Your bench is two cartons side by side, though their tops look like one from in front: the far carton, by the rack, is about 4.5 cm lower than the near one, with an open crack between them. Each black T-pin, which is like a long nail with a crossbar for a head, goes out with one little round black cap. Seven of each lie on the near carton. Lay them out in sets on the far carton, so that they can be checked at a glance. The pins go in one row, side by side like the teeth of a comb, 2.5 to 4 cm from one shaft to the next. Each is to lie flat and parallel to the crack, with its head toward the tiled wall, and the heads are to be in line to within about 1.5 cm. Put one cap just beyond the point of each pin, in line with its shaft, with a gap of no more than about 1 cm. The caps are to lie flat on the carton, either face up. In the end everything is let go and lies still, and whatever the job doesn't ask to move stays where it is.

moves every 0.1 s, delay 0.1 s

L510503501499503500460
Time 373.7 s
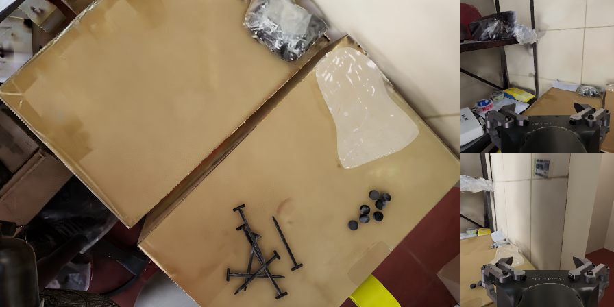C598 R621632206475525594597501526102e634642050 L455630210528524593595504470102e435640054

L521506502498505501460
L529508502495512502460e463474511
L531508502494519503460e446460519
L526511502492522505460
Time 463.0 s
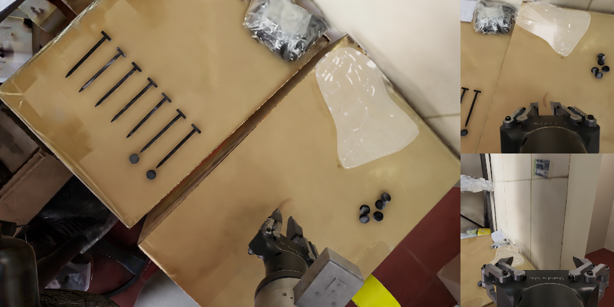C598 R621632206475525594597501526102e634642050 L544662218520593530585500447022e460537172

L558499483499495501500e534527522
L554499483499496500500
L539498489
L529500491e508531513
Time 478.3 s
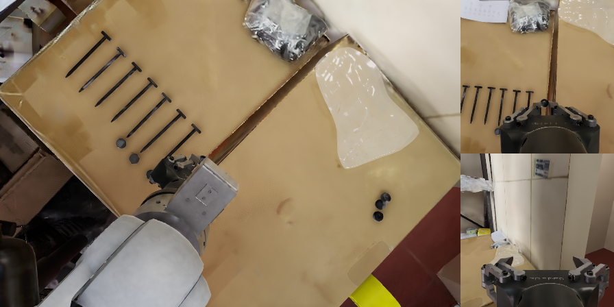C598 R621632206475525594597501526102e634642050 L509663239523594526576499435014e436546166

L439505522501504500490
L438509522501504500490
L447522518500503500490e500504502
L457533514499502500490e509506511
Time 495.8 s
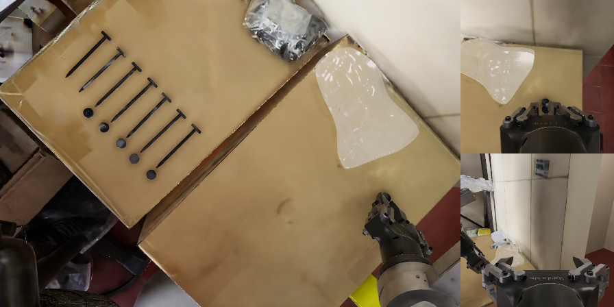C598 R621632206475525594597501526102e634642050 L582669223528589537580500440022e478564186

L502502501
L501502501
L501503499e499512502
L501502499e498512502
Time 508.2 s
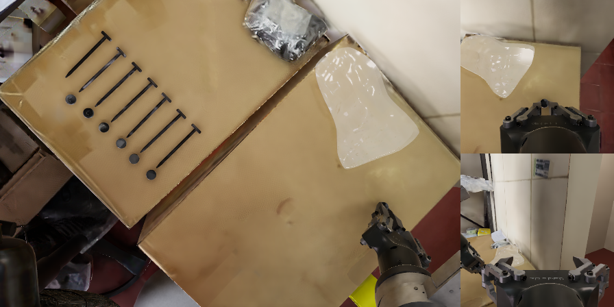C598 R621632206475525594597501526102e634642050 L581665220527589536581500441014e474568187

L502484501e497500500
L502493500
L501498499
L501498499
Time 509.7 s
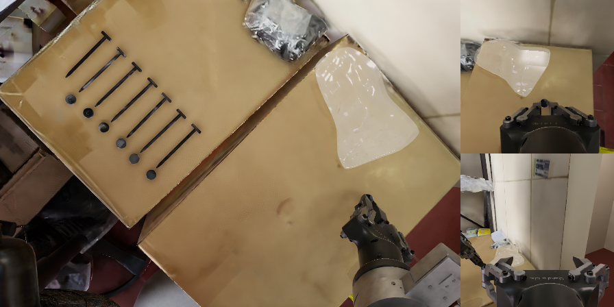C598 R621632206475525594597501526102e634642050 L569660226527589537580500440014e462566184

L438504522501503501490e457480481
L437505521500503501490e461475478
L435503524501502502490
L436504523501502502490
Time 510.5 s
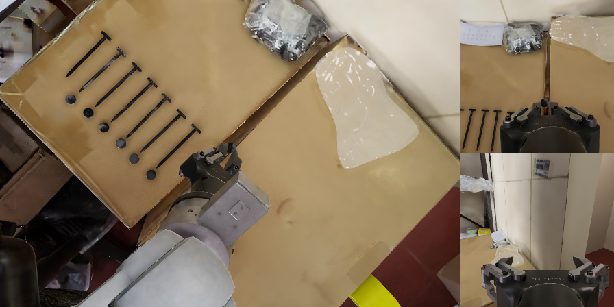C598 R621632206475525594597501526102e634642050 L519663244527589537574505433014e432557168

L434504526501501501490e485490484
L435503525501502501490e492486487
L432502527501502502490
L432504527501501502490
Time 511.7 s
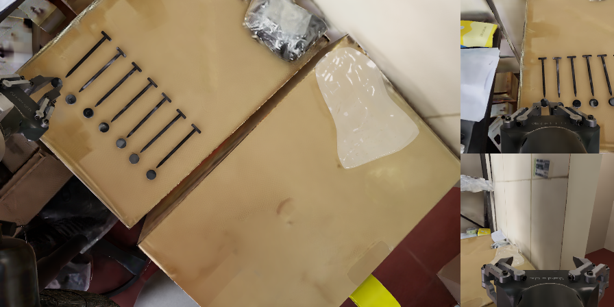C598 R621632206475525594597501526102e634642050 L460679267527588538570510429014e425561164

L501507501
L501503501
hold
hold
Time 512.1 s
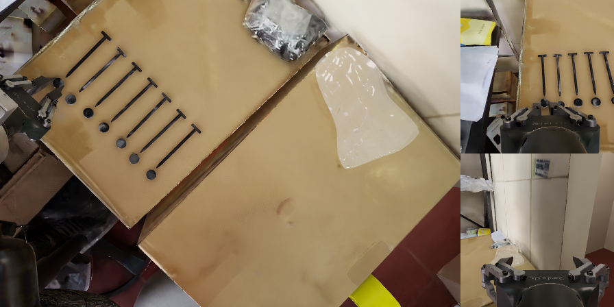C598 R621632206475525594597501526102e634642050 L460681267527589538570510429014e426562165

hold
L501500501500501501514
L501500501500501501509
L500500500500500500507
hold
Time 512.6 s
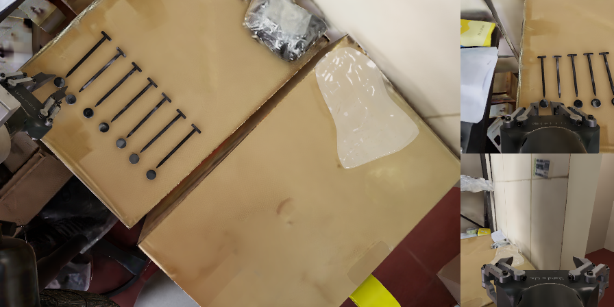C598 R621632206475525594597501526102e634642050 L461681267526589538569510429022e426562165

hold
hold
L499488499
L499475498
L495457489501501497538
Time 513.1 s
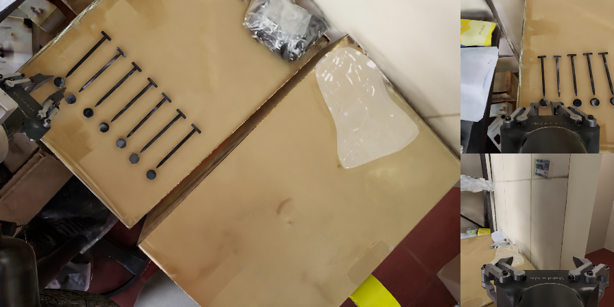C598 R621632206475525594597501526102e634642050 L460678267526589538570510429022e425561163

L492449478501501494538
L484454465501500492528
L484461455501501491509
L484474455500501491500
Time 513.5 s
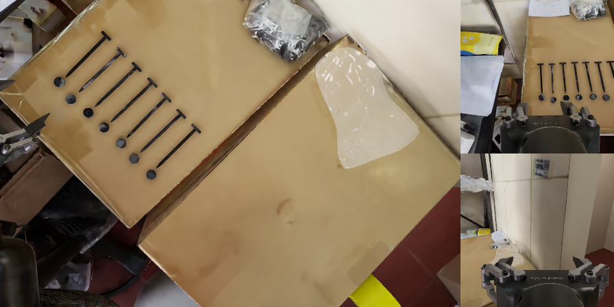C598 R621632206475525594597501526102e634642050 L455659257534585540570506429059e415554149

L488481461500501493500
L492488472500501496500e485500469
L496491481e492497479
L499495491
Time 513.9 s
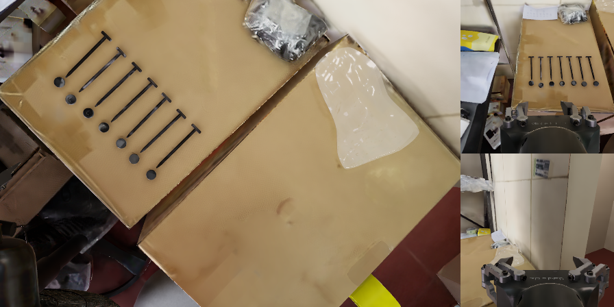C598 R621632206475525594597501526102e634642050 L449652244541582540570500428059e405555132

L500499496
hold
hold
hold
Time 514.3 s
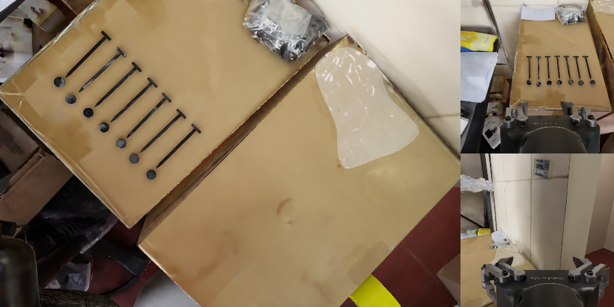C598 R621632206475525594597501526102e634642050 L449651242541582540569500428059e404554130

hold
hold
hold
hold
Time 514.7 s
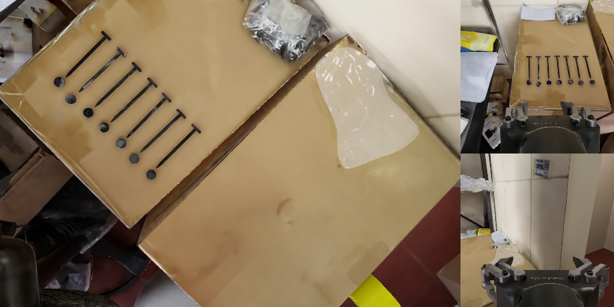C598 R621632206475525594597501526102e634642050 L449651242541582540569500428059e404554130

hold
hold
hold
hold
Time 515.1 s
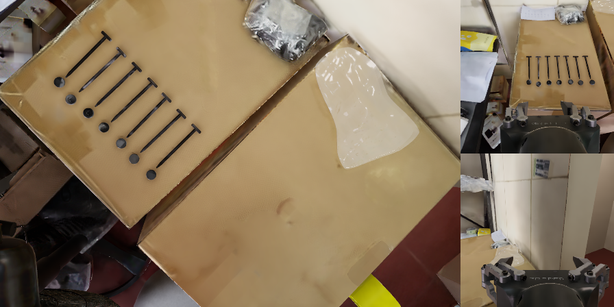C598 R621632206475525594597501526102e634642050 L449651242541582540569500428059e404554130

hold
hold
hold
hold
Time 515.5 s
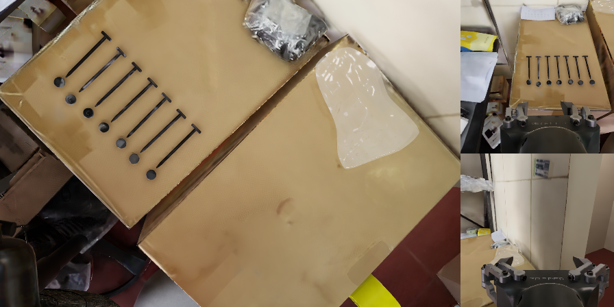C598 R621632206475525594597501526102e634642050 L449651242541582540569500428059e404554130

done
